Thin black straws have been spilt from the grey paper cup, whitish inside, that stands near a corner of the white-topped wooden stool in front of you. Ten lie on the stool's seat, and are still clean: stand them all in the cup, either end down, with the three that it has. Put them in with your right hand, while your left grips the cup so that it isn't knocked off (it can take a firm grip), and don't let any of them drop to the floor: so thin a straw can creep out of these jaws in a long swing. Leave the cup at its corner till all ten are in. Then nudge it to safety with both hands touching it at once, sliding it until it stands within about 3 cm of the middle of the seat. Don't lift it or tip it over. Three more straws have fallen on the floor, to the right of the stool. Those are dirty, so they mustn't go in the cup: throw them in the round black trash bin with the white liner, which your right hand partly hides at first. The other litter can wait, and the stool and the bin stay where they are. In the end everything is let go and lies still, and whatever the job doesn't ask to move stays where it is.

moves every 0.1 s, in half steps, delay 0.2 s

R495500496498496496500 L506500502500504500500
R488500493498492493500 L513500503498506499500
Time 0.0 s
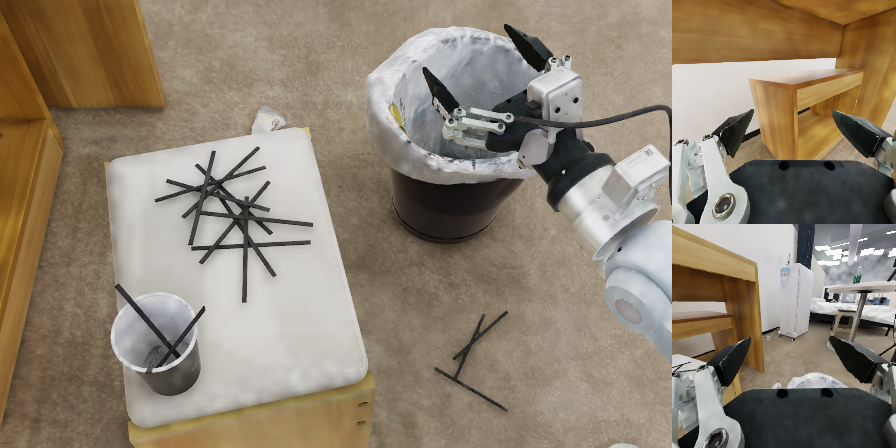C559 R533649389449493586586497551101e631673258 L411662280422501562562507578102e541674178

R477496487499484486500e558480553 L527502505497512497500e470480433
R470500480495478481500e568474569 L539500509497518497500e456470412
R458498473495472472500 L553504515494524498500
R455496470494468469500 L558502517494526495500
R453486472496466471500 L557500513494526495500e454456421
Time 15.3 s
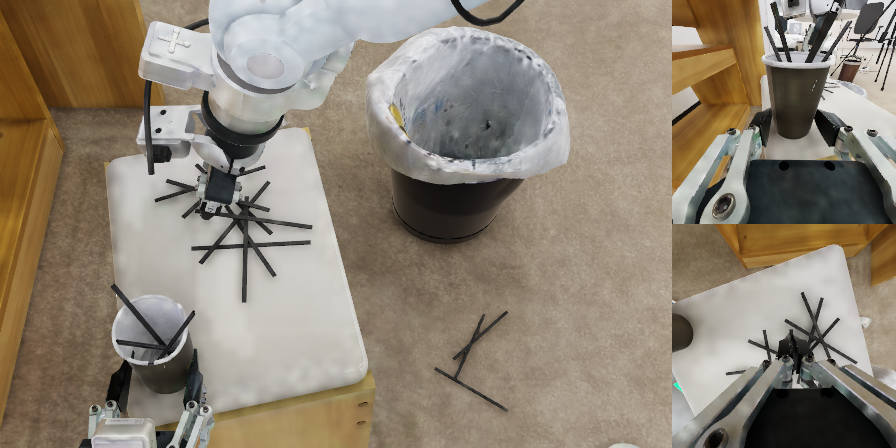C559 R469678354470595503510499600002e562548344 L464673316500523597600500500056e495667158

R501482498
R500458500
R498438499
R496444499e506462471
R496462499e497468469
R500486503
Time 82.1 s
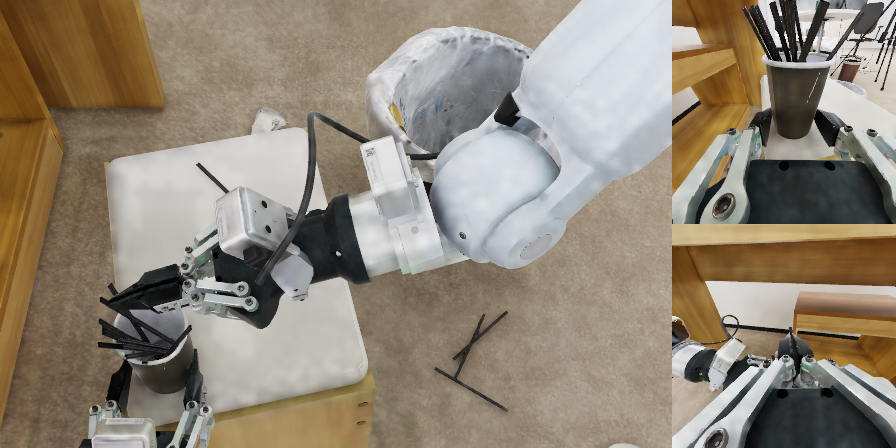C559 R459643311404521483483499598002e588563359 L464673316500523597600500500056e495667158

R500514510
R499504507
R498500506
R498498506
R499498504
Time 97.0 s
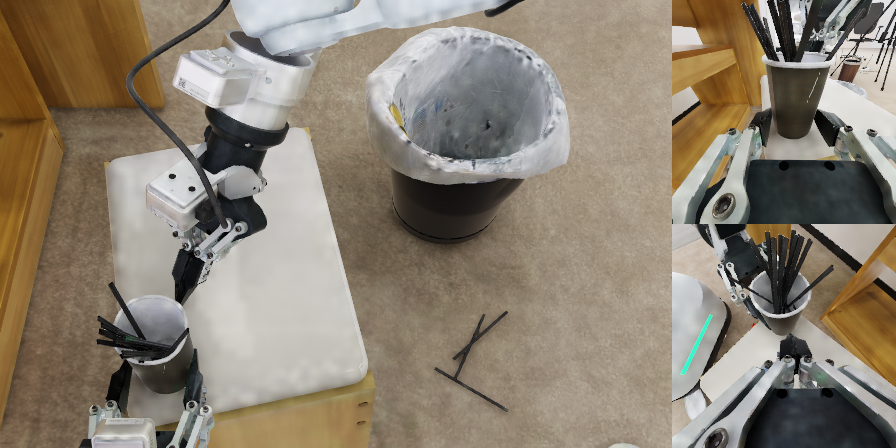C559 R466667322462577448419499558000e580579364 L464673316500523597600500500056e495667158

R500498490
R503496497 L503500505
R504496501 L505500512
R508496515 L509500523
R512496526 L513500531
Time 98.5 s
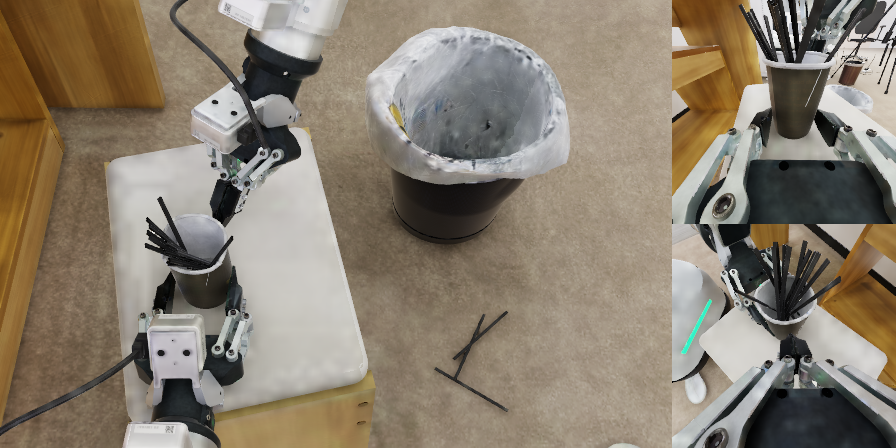C559 R474666342463577448419499558000e586581365 L472673338500523597600500500056e492678179

R507498519 L509502523
R509498518 L509502523
R505500509 L507502514
R505498507 L505500512
R504498508 L505500512
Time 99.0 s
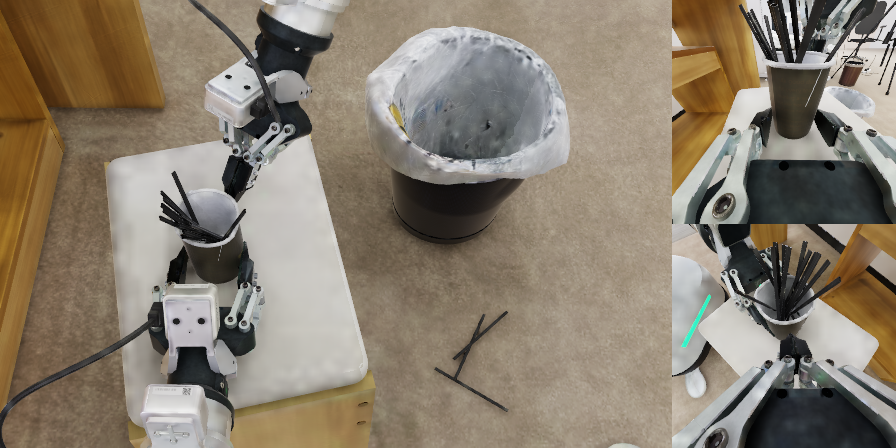C559 R476666348463577448419499558000e587582365 L474673344500522597600500500056e489680185

R502498504 L504500508e488498505
L502502504e487496500
R503498503
R505498507
R505500512
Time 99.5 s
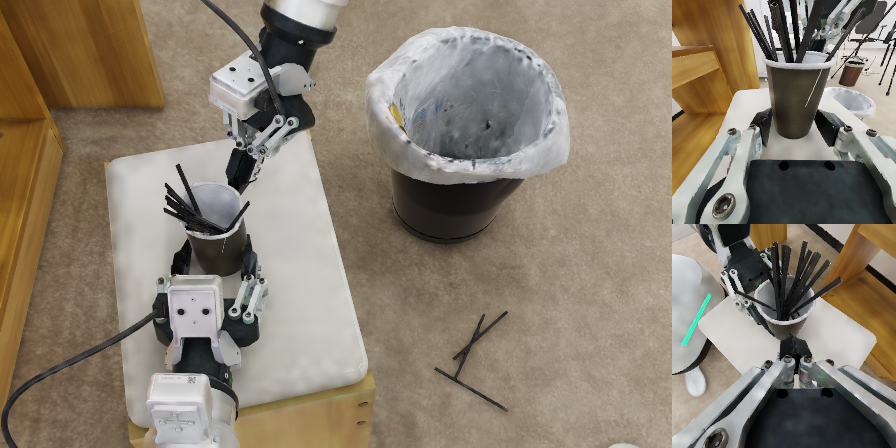C559 R476666350463577448419500558000e587582365 L474673346500523597600500500056e488680187

R502500510
R502500507 Le488496495
Le488496495
hold
hold
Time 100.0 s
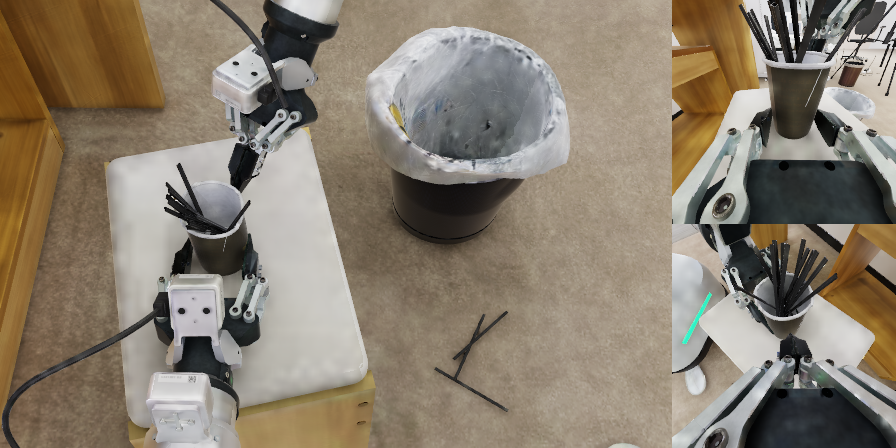C559 R477666351463577448418500558000e587582365 L475673346500523597600500500056e487680186

hold
R504496508500500500518 L500500500500500500530
R506492515500500500518 L500500500500500500530
R522484526500504497514 L500500500500500500521
R539478535502510494500 L500498500500500500506
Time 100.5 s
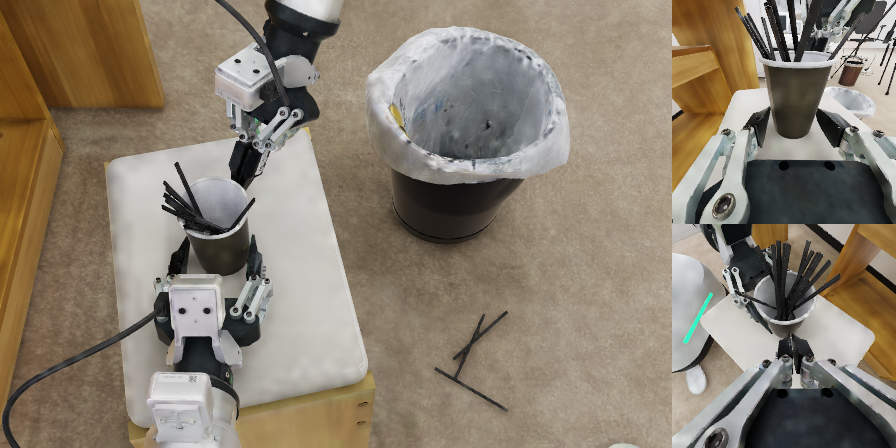C559 R478666352463577448418500558008e588582365 L475673346500523597600500500071e487680186

R573490519503522487500 L500494490
R603504492504532480500 L500492482e484488476
R621532476505536475500 L499486460e486480454
R622550471505538475500 L502480444
R615572471503538474500e602522478 L502472429
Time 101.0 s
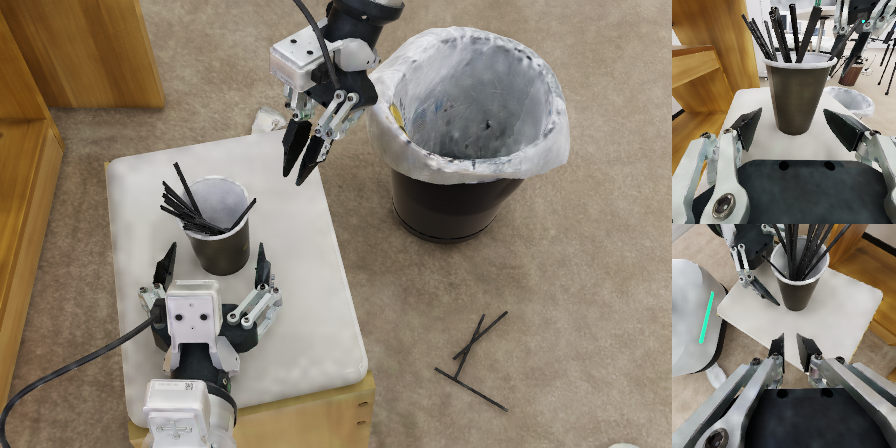C559 R494666357463582457432507573017e603579363 L474672343500523597600500500084e485678183

R605586473505538473500e582528480 L501468420
R594600474505540473500 L502470426
R588608472502540473500 L502472434
R580616473502540473500 L501480454e495462446
R576620480504538470500 L501486470e489468463
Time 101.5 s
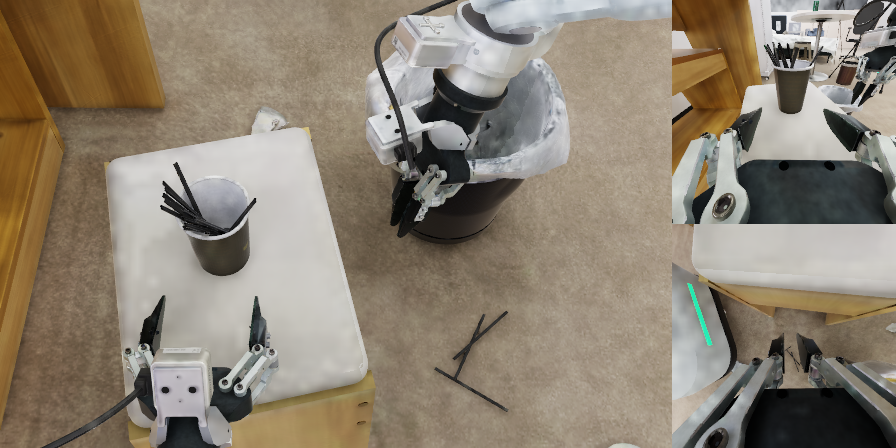C559 R521687353471592475467515593017e623583359 L474667326500523597600500500084e486670166

R572622485506536468500 L500492484
R567626485504538470500 L502496494
R562632481504538470500 L501496498
R555634483504540470500e419554526
R544634484503540471500e400558524
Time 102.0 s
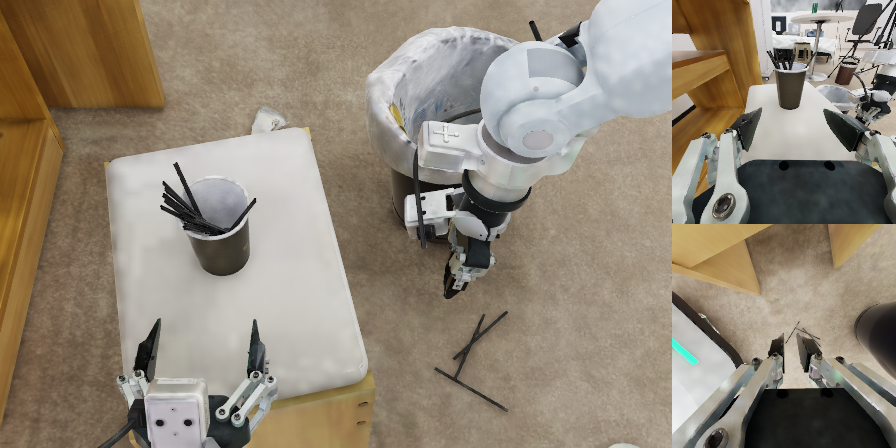C559 R537718351487598487509514599017e614583362 L474665321500523597600500500084e485665159

R545636490504538470500 Le488492495
R535624492503532474500 Le485490496
R525608492502528478500
R510576498504520485500e430548497
R504552498503512490500e439528496
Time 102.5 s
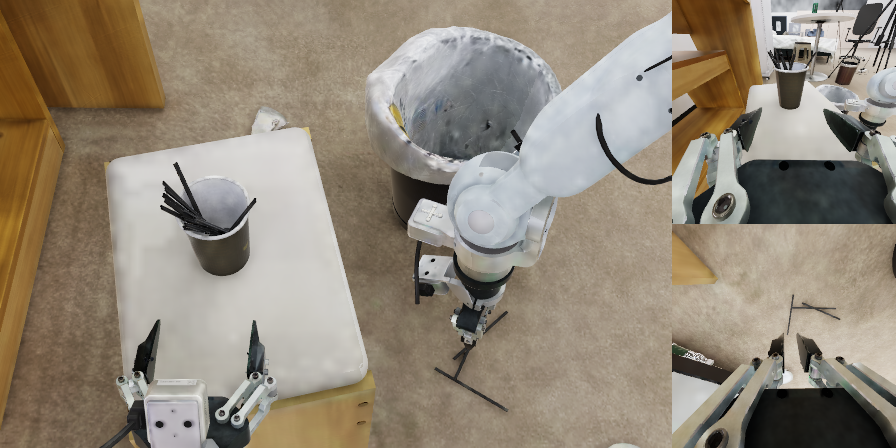C559 R548750348508599491546504589017e594599366 L474665320500523597600500500084e484664158

R502524501502504494500
R502508504
hold
hold
hold
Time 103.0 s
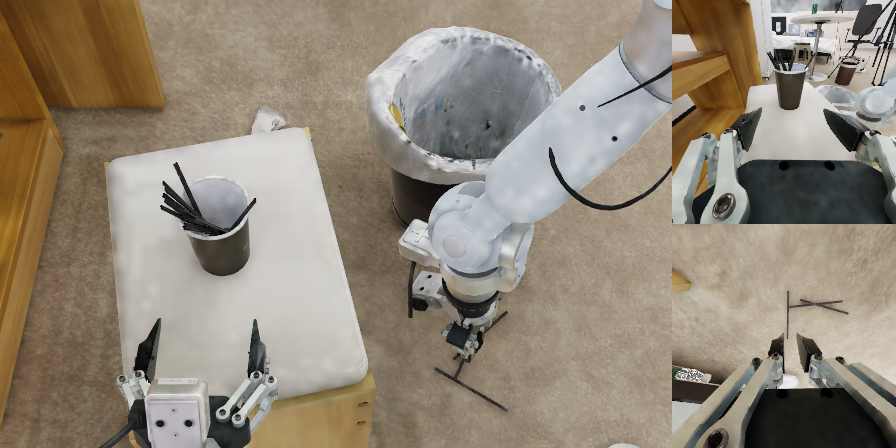C559 R549759348513599492553500585017e584607366 L475665320500523597600500500084e483664158

hold
R505528494
R510558490
R512552489
R513552490
R511564493e473544488
R512552492498502499500e473536488
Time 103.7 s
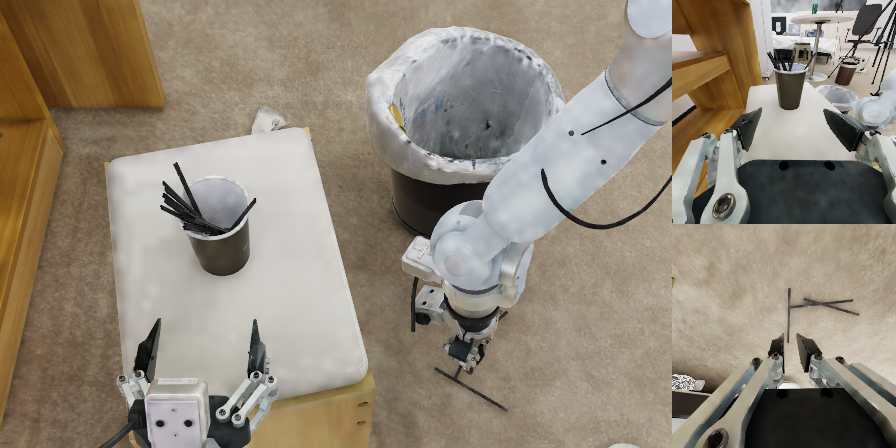C559 R550768347513599492553500585017e582613365 L475665320500523597600500500084e483663158

R511548493
R507554498
R508546494
R505532497
R500518500
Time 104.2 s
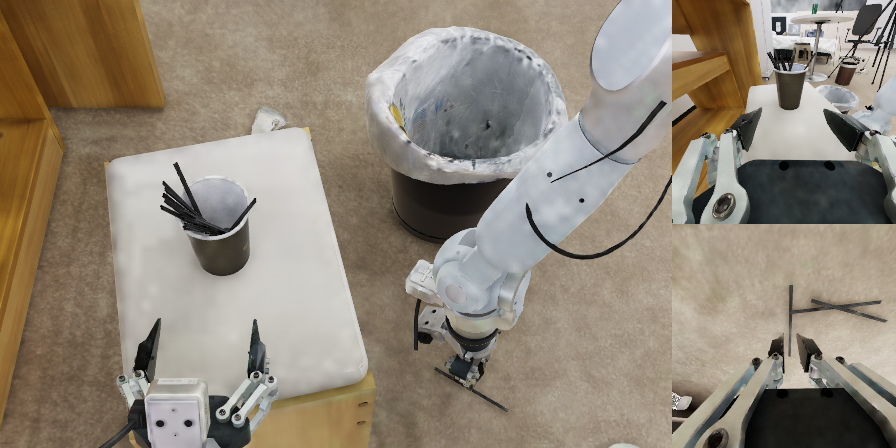C559 R553781345514599491554500584017e577622362 L475665320500523597600500500084e483663158

R498512499
R498506499502500501494
R498504499502500501494e484498497
R500504497500500500493e481496498
R500504497
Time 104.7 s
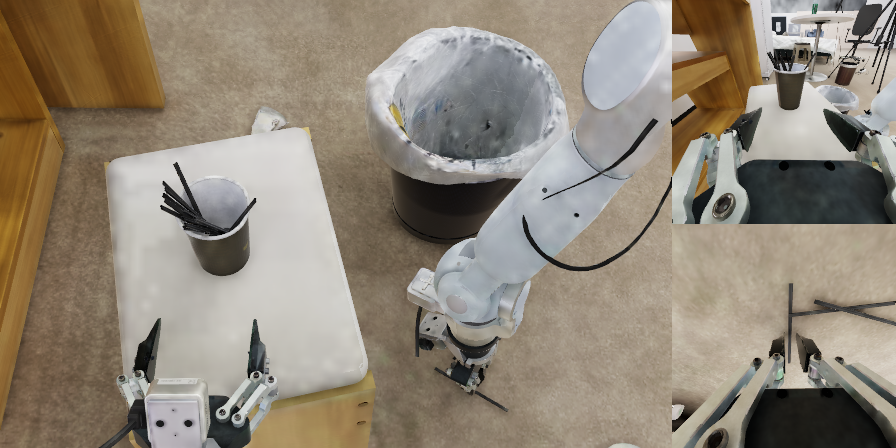C559 R553785345513599492554499584014e576626360 L475665320500523597600500500084e483663158

R498502496499498502490
R497502495499500502492
hold
hold
hold
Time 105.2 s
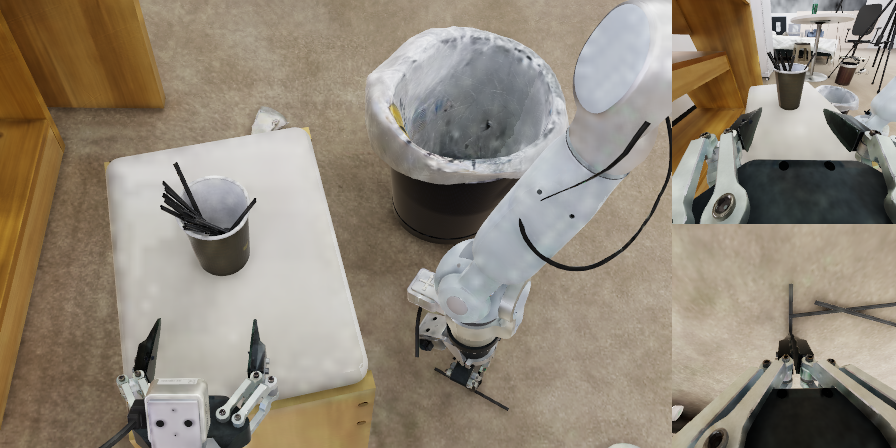C559 R553786345513599492554500584002e574625360 L475665320500523597600500500084e483663158

R500490497
R500478497
R499452502
R499436507
R499446504
R499464504
R502484501
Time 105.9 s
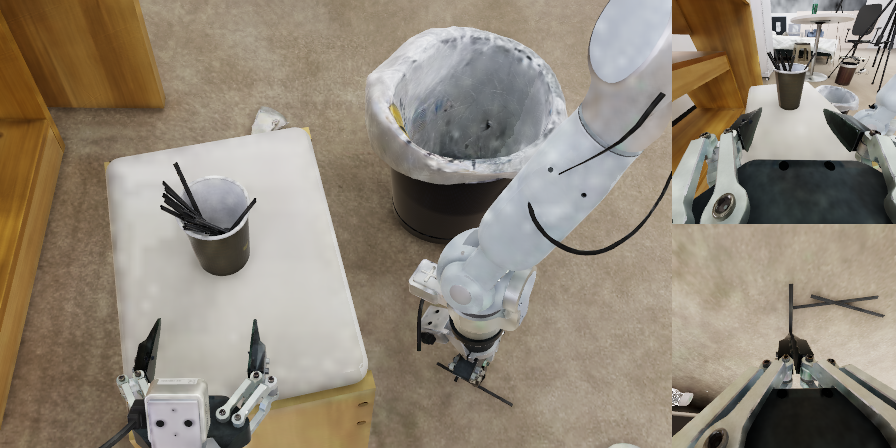C559 R553777344513599492554500584002e576619362 L475665320500523597600500500084e483663158

R502494504
R503498503
R502498504
R502498504
hold
hold
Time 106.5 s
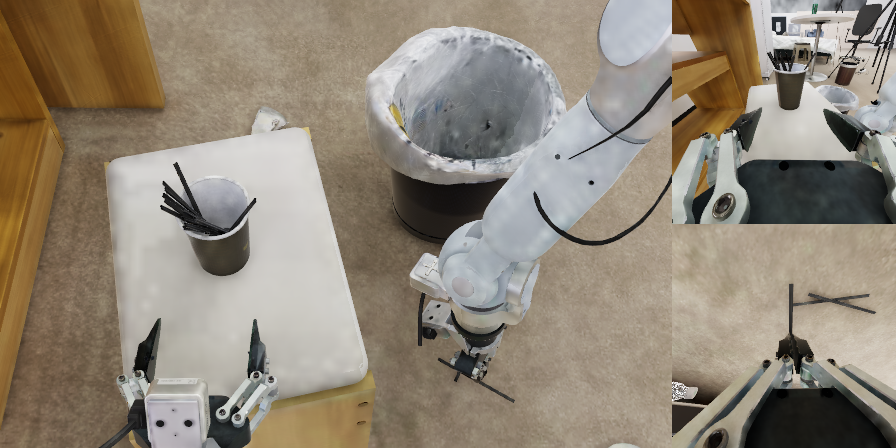C559 R553774344513599492554500584002e577615364 L475665320500523597600500500084e483663158

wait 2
R500482500
R502466501502500501498
R500434510507498504498
R503408513509498505498
R502378517509500508498
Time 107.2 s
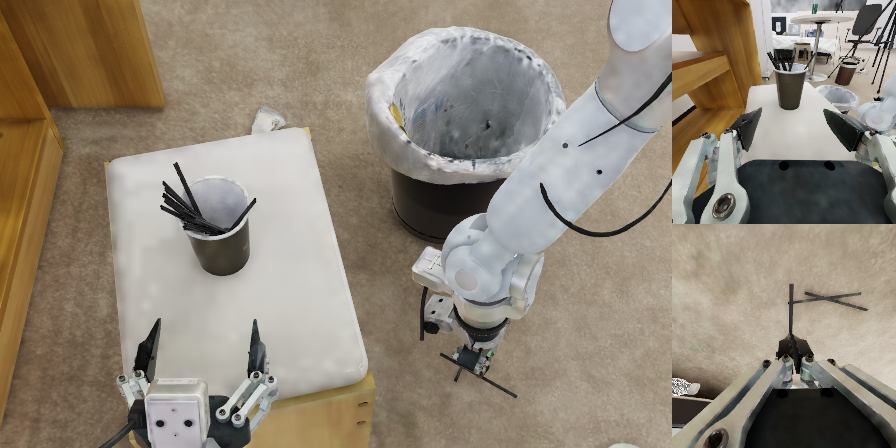C559 R554769345513599493554499584002e580610364 L475665320500523597600500500084e483663158

R502362525512500507498
R503356531514500509498
R503356531511498509498e608402483
R505358535511500509498e615410471
R500358541512502510498
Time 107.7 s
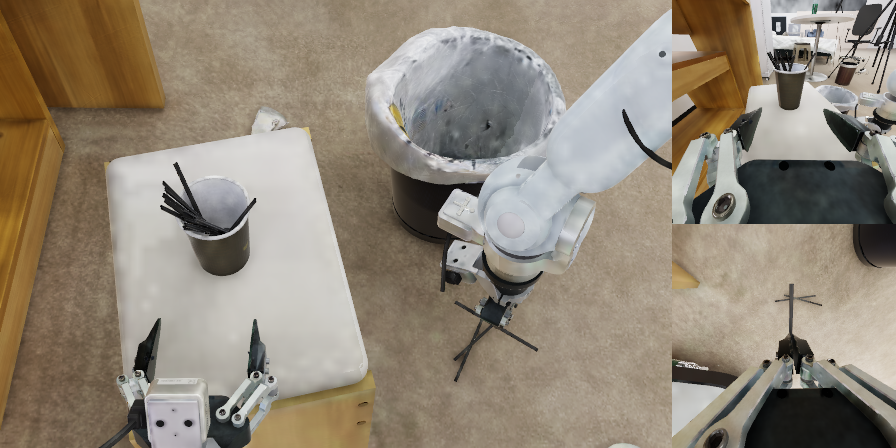C559 R556737351508600503553493584002e596586365 L475665320500523597600500500084e483663158

R499360548514500509498
R498362553515500510498
R497366563515500510498
R497370570512500510498e569430435
R494382591515500510498e515398437
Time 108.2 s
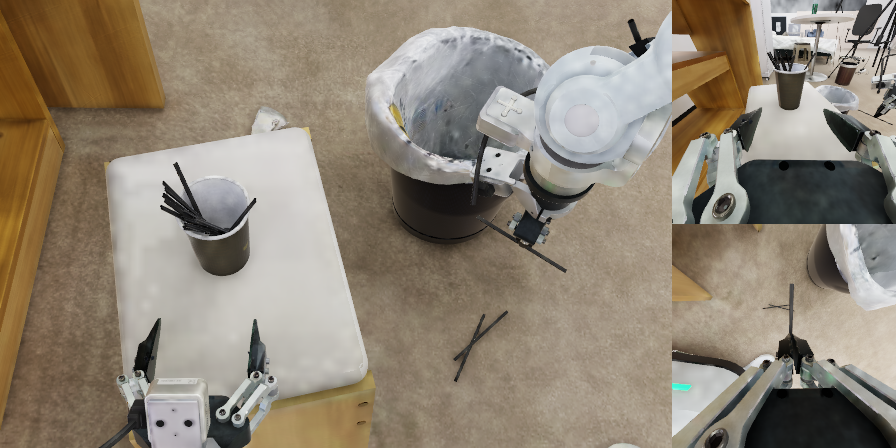C559 R558703363503599514553487584002e622566355 L475665320500523597600500500084e483663158

R498390612518500507498
R497438638518502507498
R491484649518502507498e460482508
R489546629513502506498e431506536
R491582617514500501498
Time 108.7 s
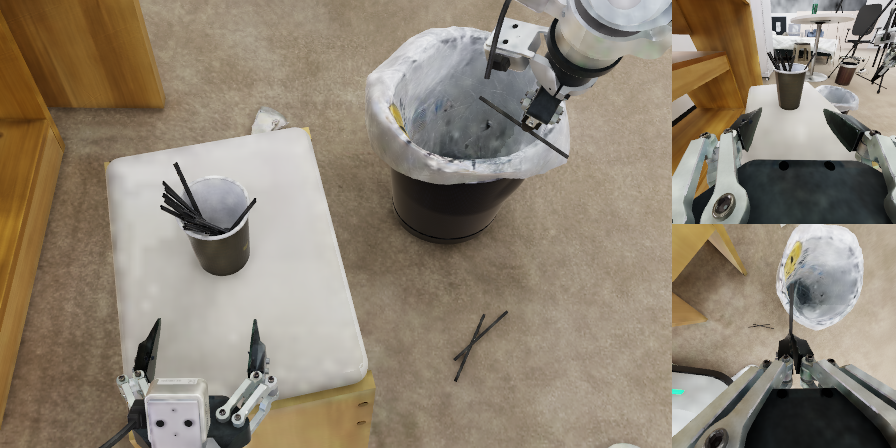C559 R555680388494597525554482582002e627551345 L475665320500523597600500500084e483663158

R492612595509500502498
R486618582509500505498e422570560
R489612566506502502498e424568551
R492604553
R491574539
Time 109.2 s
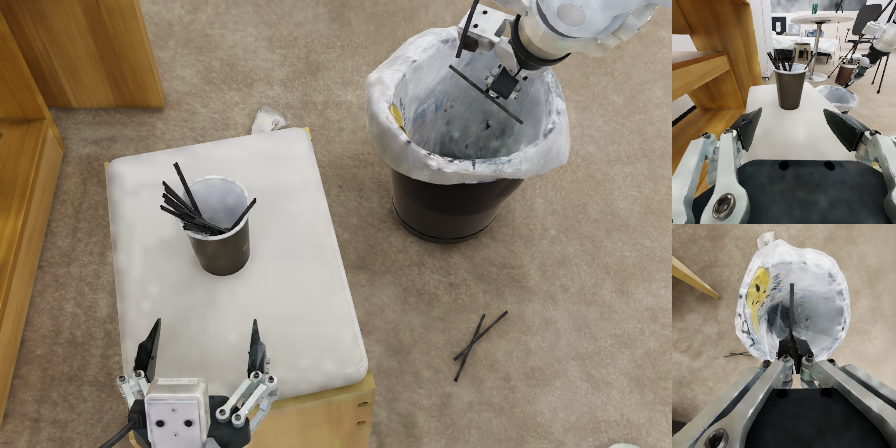C559 R551702414488593535556477580002e610561356 L475665320500523597600500500084e483663158

R494550526
R496522515
R496508507
R495500503
R496500502
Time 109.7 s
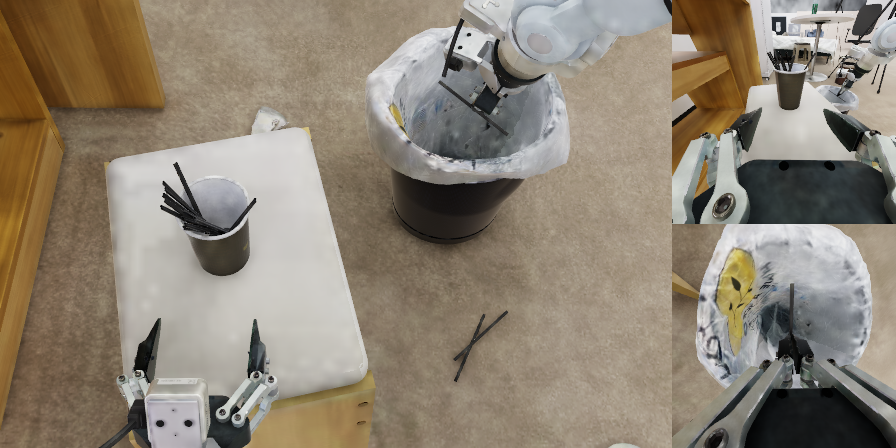C559 R550716420490593535556476579002e601571362 L475665320500523597600500500084e483663158

R496500502
R496500502
hold
hold
hold
hold
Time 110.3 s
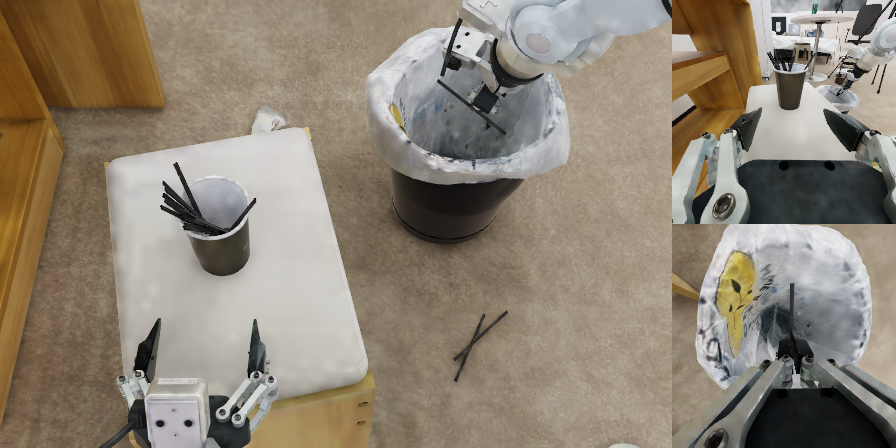C559 R550716421489593536556476579002e601571362 L475665320500523597600500500084e483663158

R500500500500498500514
R500500500500498500512
R502500501501500498509
hold
hold
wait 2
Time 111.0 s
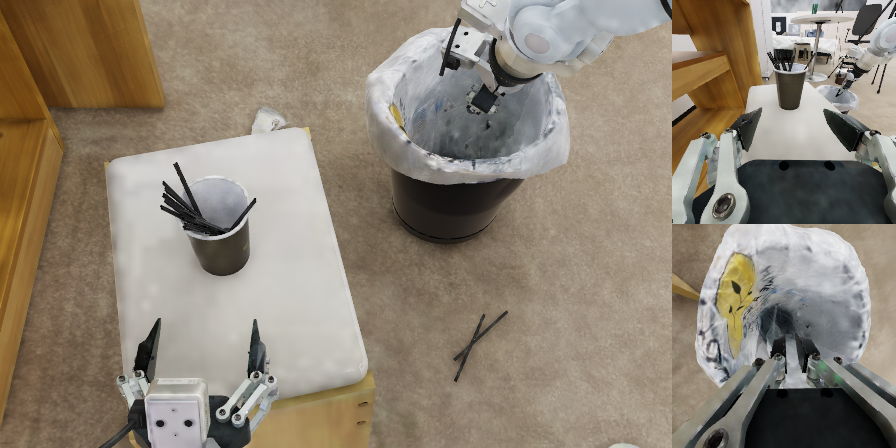C559 R549715421489593536555475580013e600571362 L475665320500523597600500500084e483663158

R502488488499506502500
R504478480499512502500
R500456459499526504500
R498442436499536507500
R491440404498542509500
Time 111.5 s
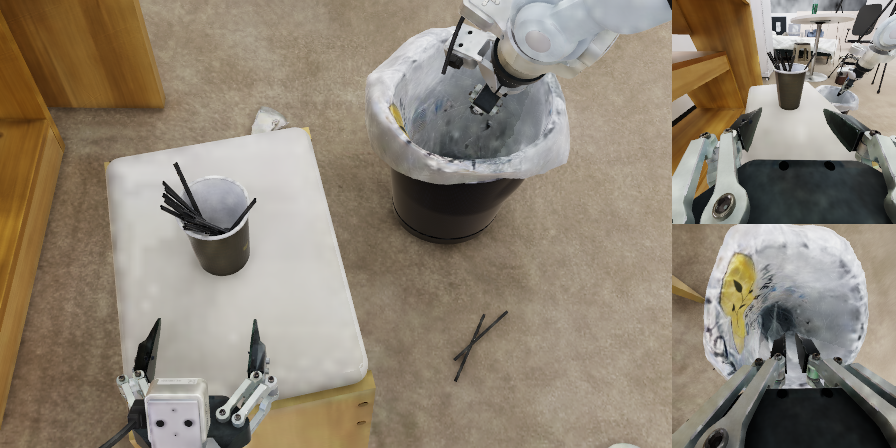C559 R551713418492593537562476575013e603569361 L475665320500523597600500500084e483663158

R489446385498548512500
R486476369498548512500e541510495
R490502365497548510500e529540509
R496548370494550511500
R502576385495550509500
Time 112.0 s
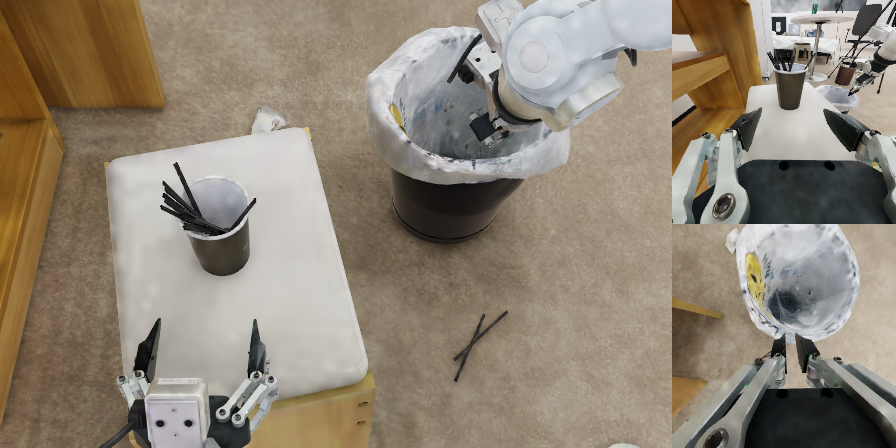C559 R551702394502592539590481540013e612567358 L475665320500523597600500500084e483663158

R514602408495548506500e484614531
R514616426494548508500e498638527
R522630448492554509500
R522632467495554506500
R524632484498554506500e509636492
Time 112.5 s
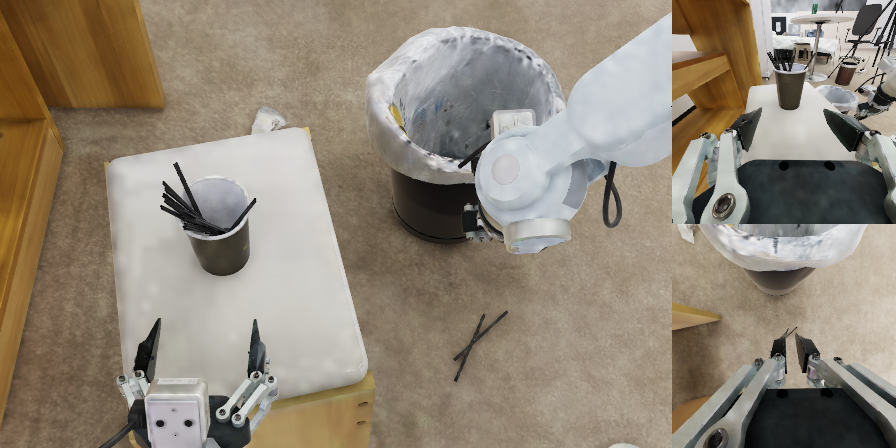C559 R553724371510594533599491495013e610590364 L475665320500523597600500500084e483663158

R523632491496552507500e535650477
R532634496496556507500
R533632504496558507500
R528618507498550506500e534626443
R526604509498544506500
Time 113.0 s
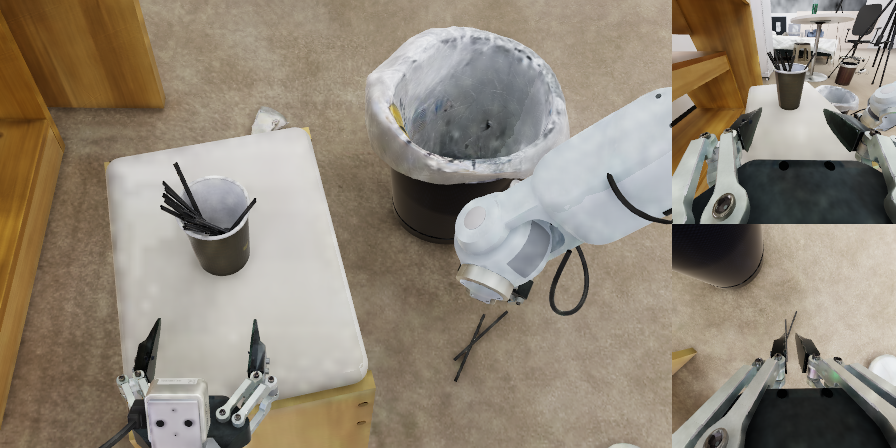C559 R558759369517596523584498445013e612624359 L475665320500523597600500500084e483663158

R517574504498532506500
R515548504499522502500
R506522502500512500500
R502506501e506516489
Re506508492
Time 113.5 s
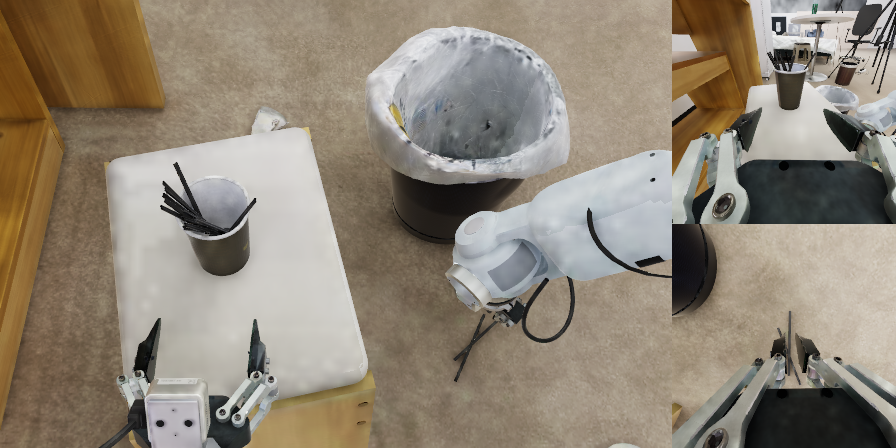C559 R563775370519596518568500427013e616642351 L475665320500523597600500500084e483663158

hold
hold
hold
R506524508
R511548515499498502500
R515546510
